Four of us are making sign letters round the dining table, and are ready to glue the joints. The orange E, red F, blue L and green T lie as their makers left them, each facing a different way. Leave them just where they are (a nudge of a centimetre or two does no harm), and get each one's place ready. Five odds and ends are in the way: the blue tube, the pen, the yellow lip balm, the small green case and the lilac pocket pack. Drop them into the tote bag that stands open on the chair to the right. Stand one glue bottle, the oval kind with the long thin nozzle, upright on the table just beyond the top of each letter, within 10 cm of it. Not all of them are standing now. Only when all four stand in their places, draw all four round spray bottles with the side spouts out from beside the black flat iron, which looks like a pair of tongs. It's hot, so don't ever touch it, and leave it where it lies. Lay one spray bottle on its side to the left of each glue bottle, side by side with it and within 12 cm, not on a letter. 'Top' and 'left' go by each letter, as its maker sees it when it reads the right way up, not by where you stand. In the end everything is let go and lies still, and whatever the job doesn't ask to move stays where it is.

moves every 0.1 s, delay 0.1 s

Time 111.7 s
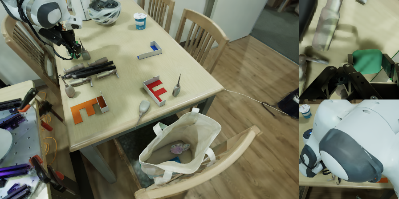C551 R397634438491599510418487556051e389485356

R562450415498504502490
R559458414498503503490
R556463416498503503490
R555469418499502503490
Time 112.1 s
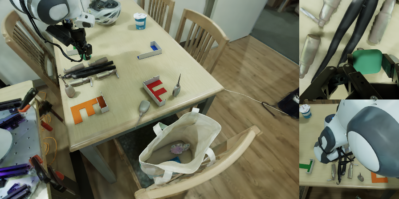C551 R420624419492599509423488562051e393475342

R555472419499502503490
R555475420499502503490
R555477422499502503490
R555479424500502503490
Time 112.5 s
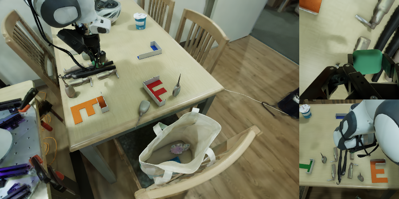C551 R444619395492599508427489567051e397470330

R554481426501502503490
R554482428501502503490
R554484430501502503490
R555484433502502503490
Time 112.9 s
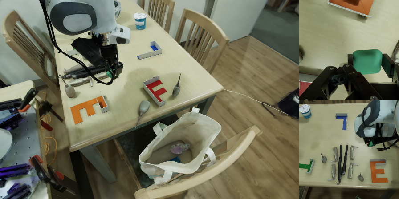C551 R462617376493599508430490570051e400469323

R557485436502502504490
R559489438502502504490
R560493440502502504490
R562499441502502504490
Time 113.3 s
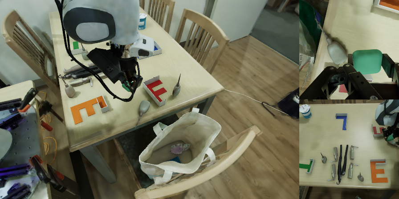C551 R484614352494600508434490574051e407470317

R563503442502502504490
R564507443503503504490
R565509444503503504490
R565515445504503504490
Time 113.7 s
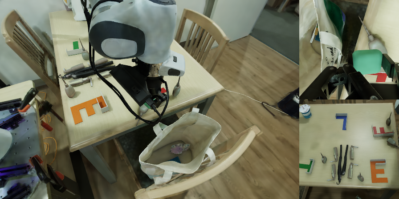C551 R501615335495600507438491578051e415475315

R566520446504503504490
R562524451504502504490
R559526456505502503490
R545526470505501503490
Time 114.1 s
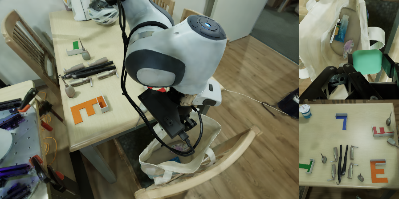C551 R522622314494600507443491582051e429486311

R533526481505500503490
R519521494505499503490
R509516503505498502490
R503506507506498502531
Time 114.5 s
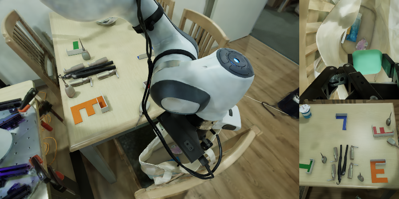C551 R530630307494600506444491583051e437495309

R500498507506498502531
R500493507506498502531
R499491507506498502524
R497491507506498502515
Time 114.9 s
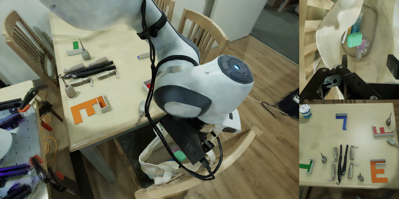C551 R531633307494600506444491583071e439498309

R496492506506498502506
R496493505505498502500
R497494503503499501500
R497495502
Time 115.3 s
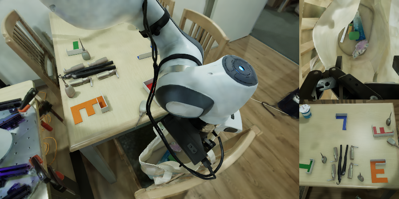C551 R531632308492599510443488581082e439498308

R498496501
R497496501
R497497501
R497499500
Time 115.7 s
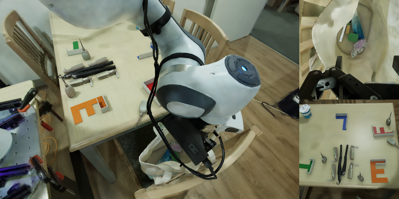C551 R531631309492599511443486581082e439498308

R497500499
R497501499
R497501499
R498500499
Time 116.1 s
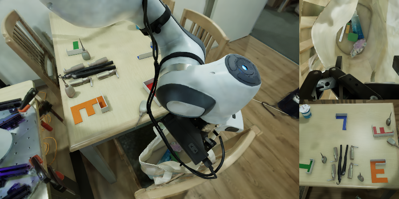C551 R531631309492599511443486581082e439498308

hold
hold
hold
hold
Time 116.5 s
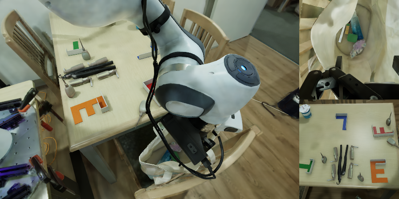C551 R531631309491599511443486581082e438497308

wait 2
R501492500
R501482500
R491477507503496498500
R480475515506492498500
R463481528512486496500
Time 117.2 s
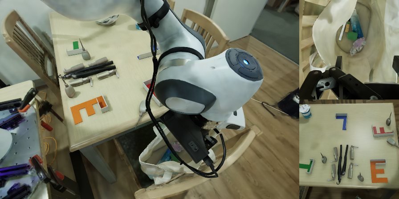C551 R531627310493599512442486580082e437494307

R453487539516482493500
R445493543518479490490
R441495543519478488490
R440495541518478486488
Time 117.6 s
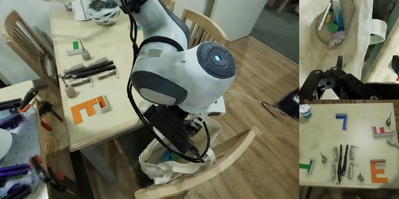C551 R516624324495596529426477563071e429485304

R441493540518478485500
R446493535516480485495
R452493532514482485500
R466498525510486487500
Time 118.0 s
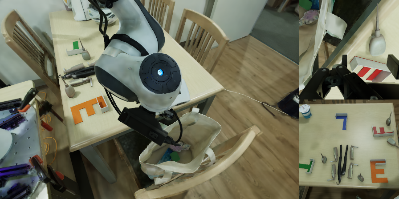C551 R501623337499589545413478544067e424479300

R478503520507490490500
R491507514504494493500
R500509510502497495500
R506507506501499497500
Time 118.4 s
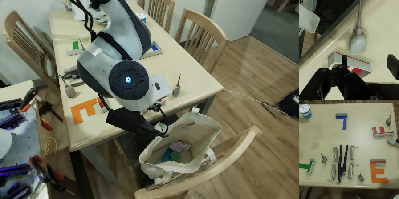C551 R492624343502586551407482533067e421477298

R509506503
R510505502
R510505501
R510505501
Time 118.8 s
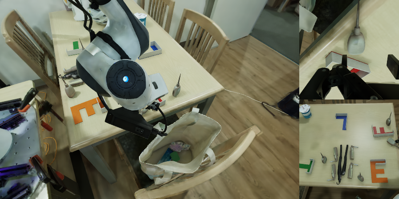C551 R491625344502586551407483532067e421477298

R510504502
R510503503
R508502503
R506501502
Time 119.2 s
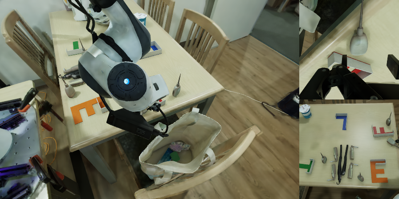C551 R493626344503586551407484532067e422478298

R502500501
hold
hold
hold
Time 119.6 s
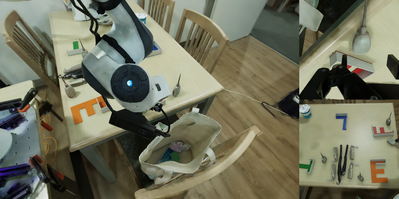C551 R494626344503586552407484532067e424479298

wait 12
R499505503
R499511507
R500524514
R501537521
R502543523
R505545524
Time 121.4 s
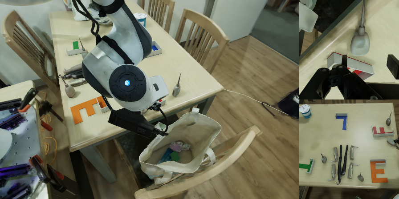C551 R492631348503586551407484532067e426482298

R509539522
R511534519
R512527515
R511522513
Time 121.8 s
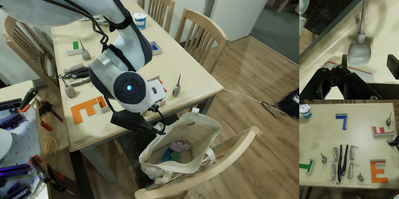C551 R492639352503586551407484532067e432488299

R510517510
R509513508
R508511507
R508509506
